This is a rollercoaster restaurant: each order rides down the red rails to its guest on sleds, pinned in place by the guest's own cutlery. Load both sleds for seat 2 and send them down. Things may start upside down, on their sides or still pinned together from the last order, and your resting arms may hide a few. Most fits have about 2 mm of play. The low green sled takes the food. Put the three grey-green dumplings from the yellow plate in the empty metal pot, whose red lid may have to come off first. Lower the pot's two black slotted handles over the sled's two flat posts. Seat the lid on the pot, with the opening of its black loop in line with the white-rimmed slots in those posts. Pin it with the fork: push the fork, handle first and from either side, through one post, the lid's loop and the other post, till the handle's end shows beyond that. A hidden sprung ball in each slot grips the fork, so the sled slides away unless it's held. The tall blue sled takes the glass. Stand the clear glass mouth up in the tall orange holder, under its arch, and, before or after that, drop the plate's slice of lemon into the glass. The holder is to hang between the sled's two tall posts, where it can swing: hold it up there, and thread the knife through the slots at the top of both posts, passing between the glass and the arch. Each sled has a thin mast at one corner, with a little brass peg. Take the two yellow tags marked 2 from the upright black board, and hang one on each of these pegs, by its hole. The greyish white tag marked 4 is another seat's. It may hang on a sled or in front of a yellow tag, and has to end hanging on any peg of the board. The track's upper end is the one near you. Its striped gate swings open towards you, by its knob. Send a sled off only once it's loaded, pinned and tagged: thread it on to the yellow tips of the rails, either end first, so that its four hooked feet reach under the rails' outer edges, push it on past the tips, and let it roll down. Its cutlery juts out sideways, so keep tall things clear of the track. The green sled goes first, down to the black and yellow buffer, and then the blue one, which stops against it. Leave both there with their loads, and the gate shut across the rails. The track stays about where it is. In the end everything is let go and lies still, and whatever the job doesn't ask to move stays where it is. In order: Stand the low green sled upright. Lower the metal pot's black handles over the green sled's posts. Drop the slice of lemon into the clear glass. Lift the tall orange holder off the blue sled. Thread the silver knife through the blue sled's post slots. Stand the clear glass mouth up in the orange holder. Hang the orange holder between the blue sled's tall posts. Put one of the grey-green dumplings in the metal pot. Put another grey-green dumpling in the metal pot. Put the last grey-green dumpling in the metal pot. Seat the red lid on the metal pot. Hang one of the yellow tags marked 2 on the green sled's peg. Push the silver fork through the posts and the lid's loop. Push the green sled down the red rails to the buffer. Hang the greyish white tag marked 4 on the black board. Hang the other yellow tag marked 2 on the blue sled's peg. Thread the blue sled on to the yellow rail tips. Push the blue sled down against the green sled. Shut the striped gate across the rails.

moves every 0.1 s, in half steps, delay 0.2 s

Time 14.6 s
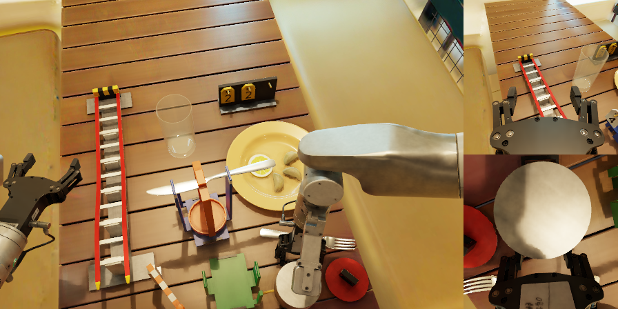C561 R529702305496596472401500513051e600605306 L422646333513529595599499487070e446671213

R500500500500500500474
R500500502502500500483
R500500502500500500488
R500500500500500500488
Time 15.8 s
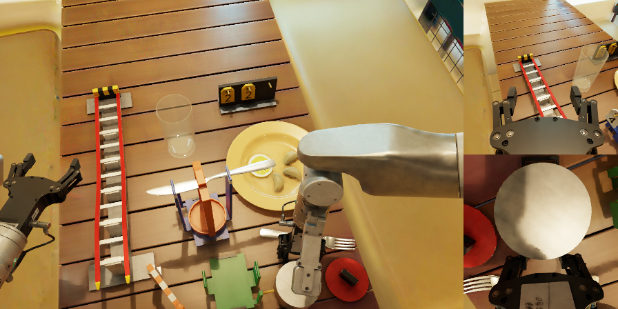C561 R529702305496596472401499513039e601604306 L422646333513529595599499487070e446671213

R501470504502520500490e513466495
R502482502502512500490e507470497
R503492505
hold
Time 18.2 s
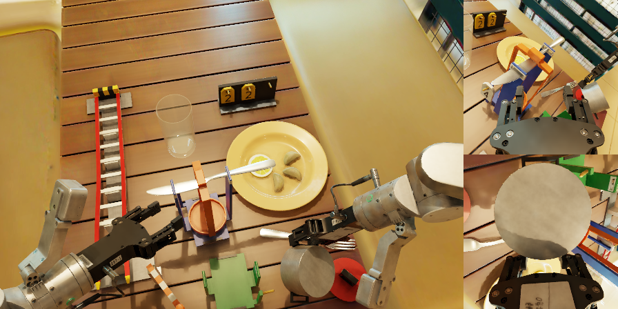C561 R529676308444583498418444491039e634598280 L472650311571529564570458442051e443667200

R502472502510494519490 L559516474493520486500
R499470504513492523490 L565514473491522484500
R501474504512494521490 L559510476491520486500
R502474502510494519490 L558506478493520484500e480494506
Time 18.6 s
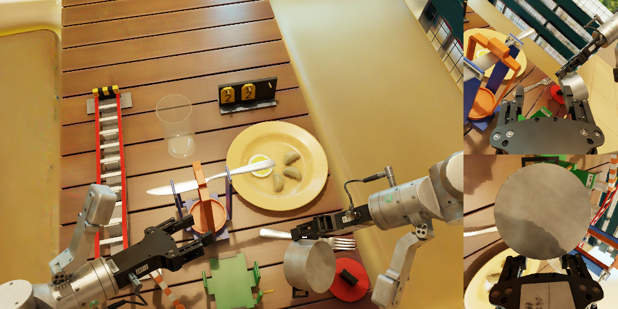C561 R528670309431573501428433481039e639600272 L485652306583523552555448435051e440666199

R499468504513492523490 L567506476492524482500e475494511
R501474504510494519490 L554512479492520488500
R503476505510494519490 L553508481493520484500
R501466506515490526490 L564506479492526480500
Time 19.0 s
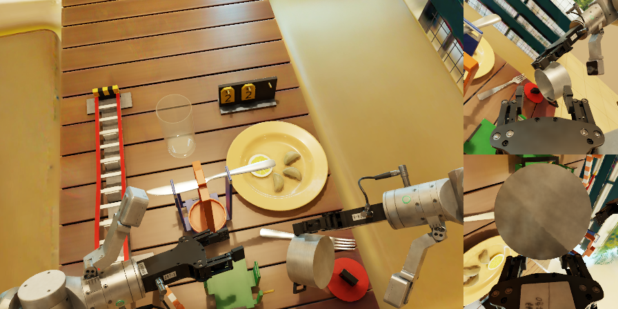C561 R528664309421561503441425470039e642601266 L497653301592515537538439431051e438666200

R503478505510494519490 L548504486493520486500e478496524
R505478507510494519490 L546502488493520486500e473494531
R501466506515492526490 L553508481491526484500
R502462509516492528490 L538506486494518489500
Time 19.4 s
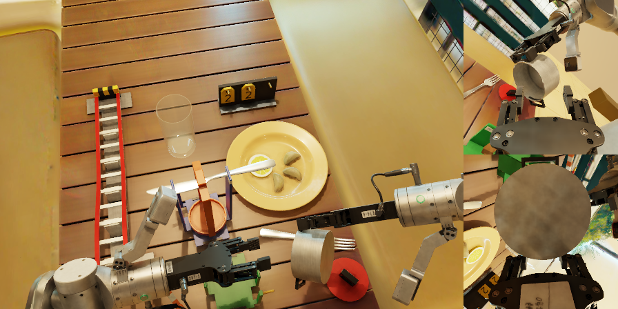C561 R528659310412548502455420460039e643602262 L508654297597505523520432430051e436666205

R503464507518490529490 L513502499499506496500
R502464509518490531490 Le476490505
R503466507516490530490 Le472486504
R501484504509494516490 L500504498
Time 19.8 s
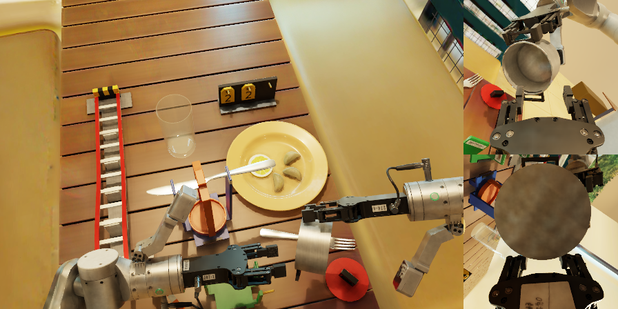C561 R528650311404528500477419446039e644602261 L513655295599499513508429431051e434666209

R501486504508494512490
R500476502511492517490
R501480504511492517490
R500492502506496510490 Le477488501
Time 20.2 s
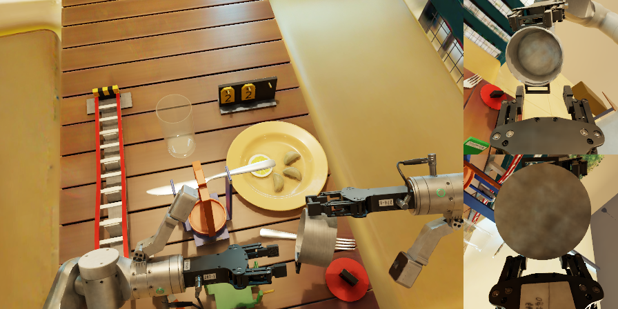C561 R528645312401513496492422438039e643603263 L513655295599499513508429431051e432665210

R500494502504498509490e497512503 Le477488503
R500488500504496511490 L500504498
R500488502504496509490
R500488502506496510490
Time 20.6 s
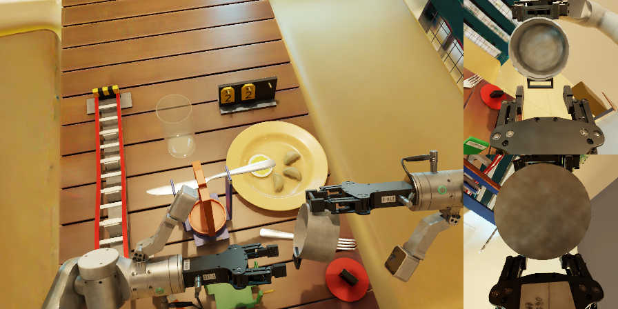C561 R528642312400505493501425434039e642604265 L513655295599500513509429431051e429664210

R500488502506496510490
R499490504506496510490
R500494502503498505490 Le485492501
Le487492501
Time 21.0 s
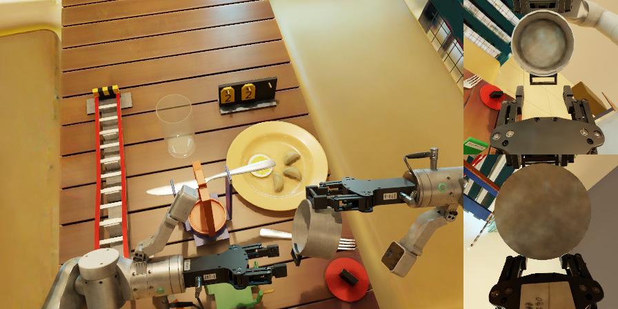C561 R528639312400498490508428431039e641605266 L513655295599499513508429431051e429663210

hold
hold
hold
hold
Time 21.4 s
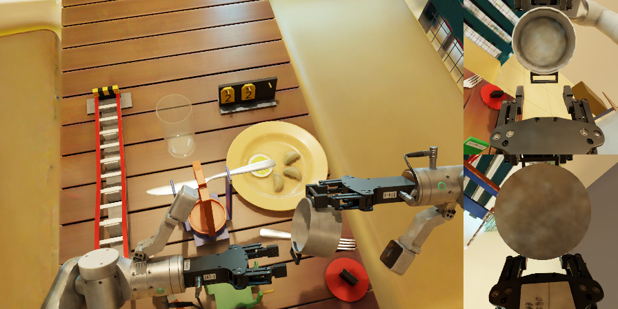C561 R528639313401497490509428431039e641605267 L513655295599500513509429430051e428663210

hold
hold
hold
L509496504
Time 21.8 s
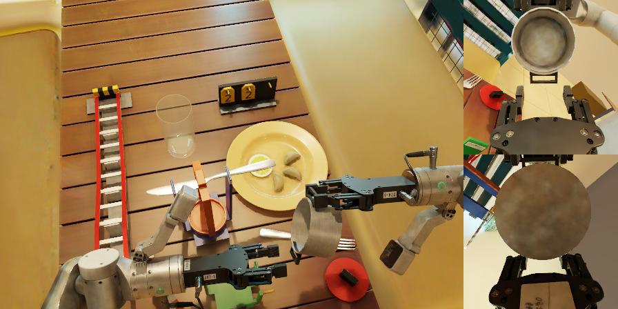C561 R528639313401497490509428431039e641605267 L513655295599499513508429431051e428663210

L519494506
L518492504
L516494501
L514496501
L515498499
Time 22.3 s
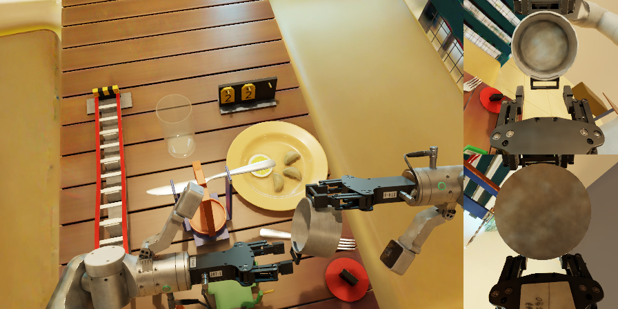C561 R528639313401497490509428431039e641605267 L516654296599500513509429431051e429664212

L515498499e496498507
L516498500e494498507
L515500499
L508498500
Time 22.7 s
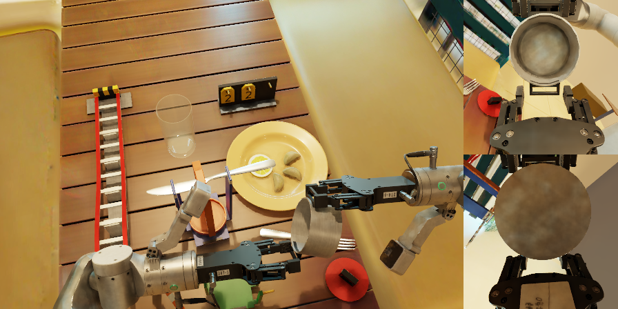C561 R528639313401497490509428431039e641605267 L519654297599499513509428431051e430664212

L504496501
hold
hold
hold
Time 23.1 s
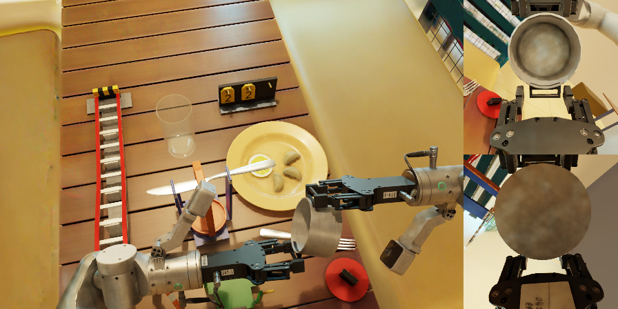C561 R528639313401497490509428431039e641605267 L520654297599500513509429431051e430664213

L502498498500500498474
L502500498500500498474
L500500498500500500483
L500500498498500500488
L500500500498500500488
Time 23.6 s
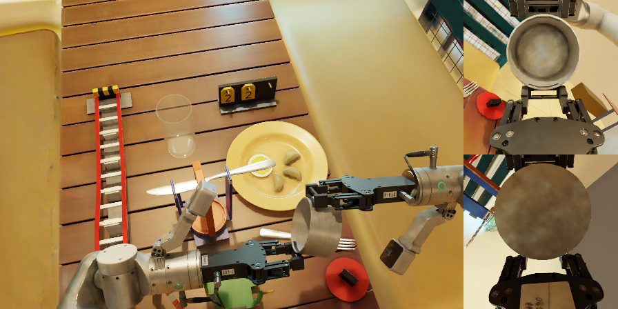C561 R528639313401497490509428431039e641605267 L520654297599499513508429430039e430664213

L500500500500500500488
hold
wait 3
R500500500500500500529
R500500500500500500529
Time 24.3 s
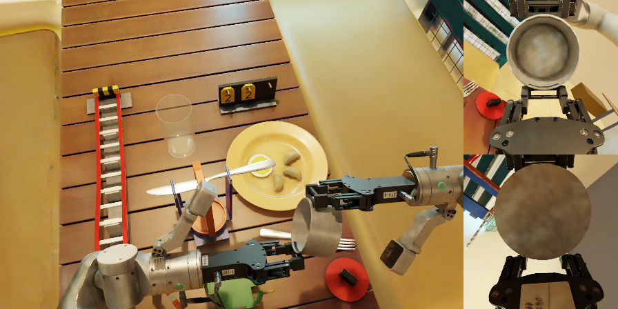C561 R528639313401497490509428431039e641605267 L520654297599499513508429431039e430664213

R500500500500500500522
R500500500500500500506
R525502506498500500500 L484504499503504507490
R551506509496500499500 L468508497505506513490
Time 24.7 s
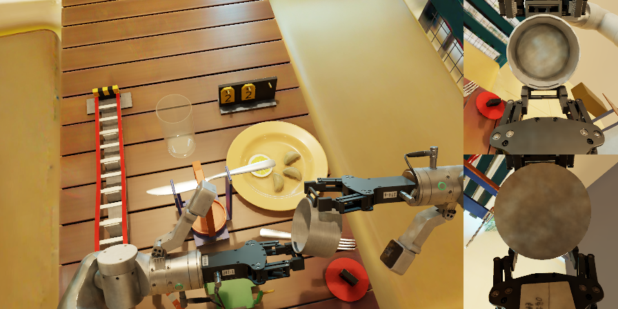C561 R528639313401497490509428431066e641605267 L520654297599499513508429431039e429664213

R536520524482506490500 L463512502511508525490
R508530530469508483500 L465514502513510532490e441460536
R492528527467506484500 L467510501515512534490e438454540
R490530526467508484500 L467514499515512536490
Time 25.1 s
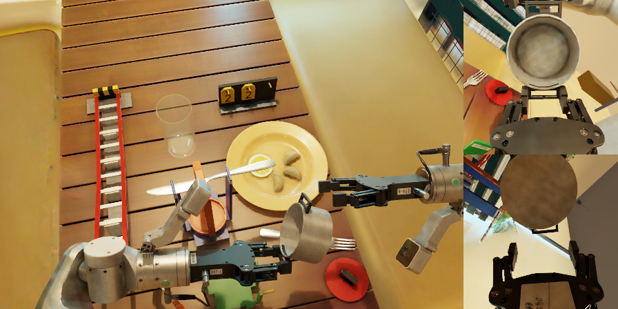C561 R533641315400500491505421438067e642605265 L515656296599511508513433427039e423660216

R488530526467508484500 L469510499515512534490
R488530526467508484500 L469508499515512534490
R488530526465510484500 L467508499515512534490
R490530525467510484500 L467508499515512534490e458444532
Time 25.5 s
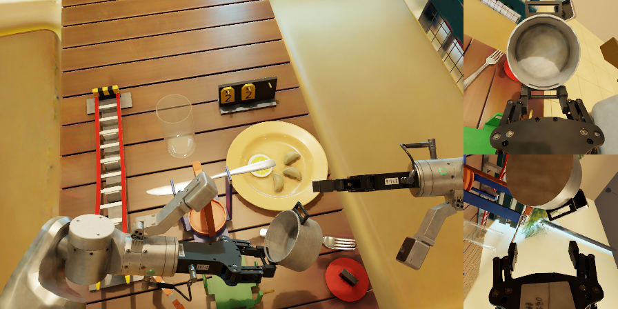C561 R531647320401510496493408460067e641605268 L509659296594534502522444420039e413652223

R490530525466510486500 L467510499515512534490e460442532
R490530525466512486500 L466512499517512534490
R489530524466512486500e490510516 L467510499515512534490
R489530524466512486500e490512516 L467508499515512534490
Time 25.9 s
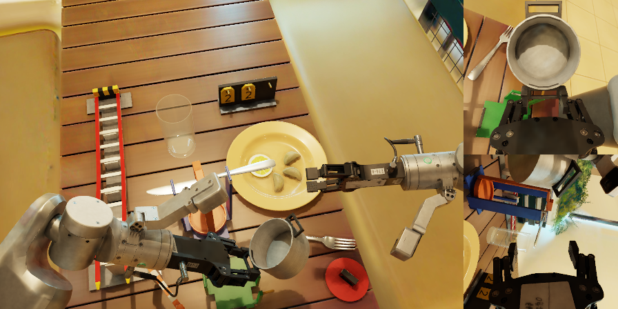C561 R529653326402520501480403487067e639605272 L503662295583555499527459413039e406642230

R489530524468514489500 L467508501515512534490
R489530522468514489500 L467508501513512534490e477442530
R490532525468516489500 L467508501513512532490e479440530
R490530525468516489500 L465510502515512534490
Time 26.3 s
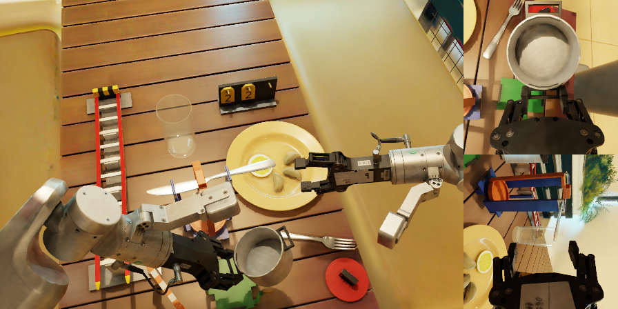C561 R527658331404529504472405514067e637606275 L496665294567574499527474407039e402634235

R490530525468516489500 L465510500515512534490
R489528524468516489500 L467508499515514534490
R489528524468518489500 L466510497515514534490e490442525
R489528524470518489500 L468508497513514532490e492440525
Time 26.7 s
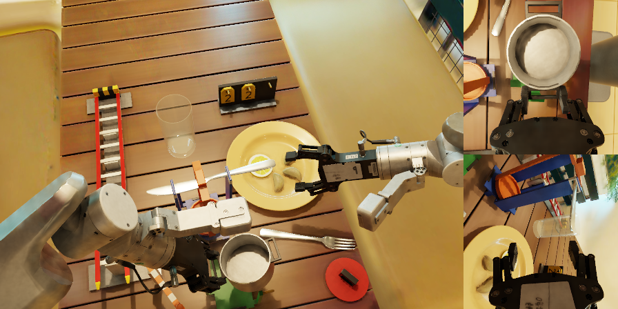C561 R525664336408538508468414541067e634606279 L489668294548588502523489403039e400624241

R491530523470520489500 L477504501510506521490
R490530525470520489500 L493498503505502507490
R489528522469520491500
R489528524471522492500e484514517 Le496478501
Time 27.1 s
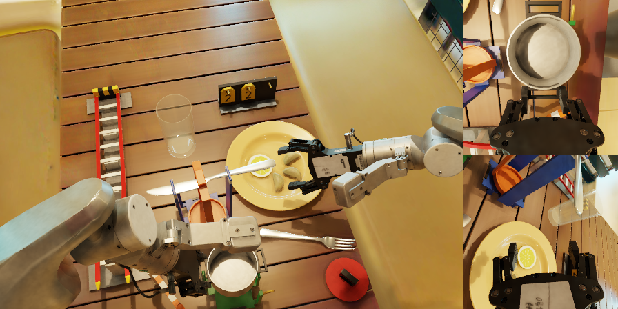C561 R523670341412547511470429564067e631606284 L485670293532594506518500402039e399616245

R491528523471522492500e484516517 Le496474501
R489528522469522493500 L493498505
R487528522471522492500
R487528522473524492500
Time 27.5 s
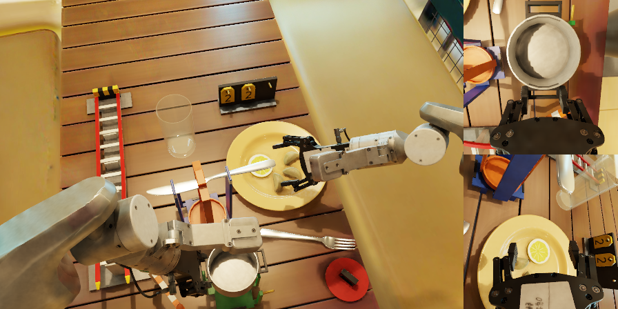C561 R521676345418555514479447582067e627608288 L485670293532595506517500401039e398613245

R487528522473524494500
R489528522471524494500
R489528522473526492500 Le498478502
R489526522473526492500 Le498478502
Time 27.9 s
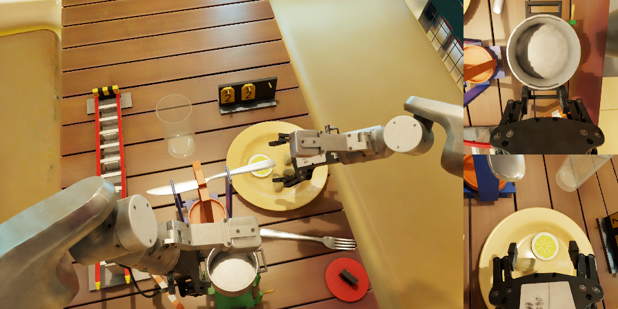C561 R519681350424562516493467594067e623609292 L484670293532595506517500402039e398613245

R491516512484514497500 L497500503
R491512512488512497500e488518508
R493516515484518497500e486520507
R491516512484516499500
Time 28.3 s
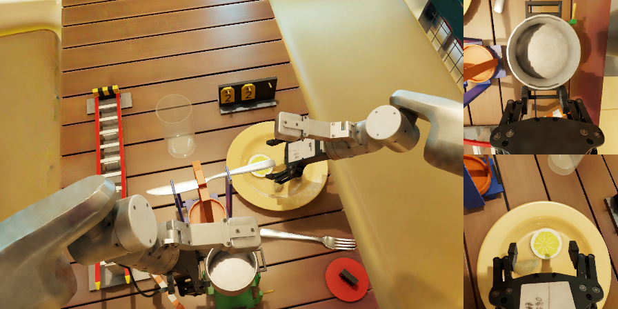C561 R517686354429568517507482598067e618610295 L484670294532595506517501401039e398610245

R494510507492508498500
R496508507492508498500 Le498480502
R496508507490510498500 Le498480502
R496510509492510498500 L495500503
